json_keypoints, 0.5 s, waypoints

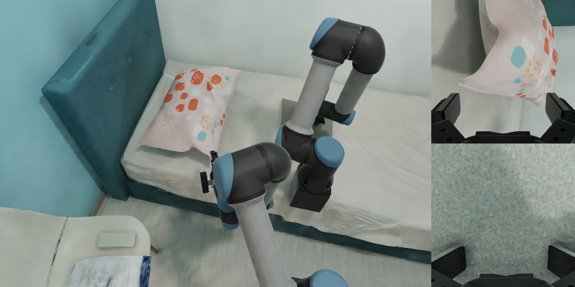R 28 -652 474, 0 0 -100, -100 1 0, 85. L 454 -228 595, 40 -83 -38, 16 -34 93, 85. Camera 275 479 1679, 14 -59 -80, -97 -23 0
{"right": {"points": [28.3, -651.7, 593.8, 80.8, -652.6, 473.9, -24.1, -651.2, 473.8]}, "left": {"points": [406.0, -127.7, 640.2, 463.0, -245.6, 643.7, 445.9, -210.0, 546.5]}}

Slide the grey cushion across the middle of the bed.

{"right": {"points": [72.1, -656.3, 592.0, 125.1, -657.9, 472.2, 20.2, -653.9, 471.7]}, "left": {"points": [406.0, -127.8, 639.7, 463.0, -245.7, 643.5, 445.8, -210.3, 546.1]}}
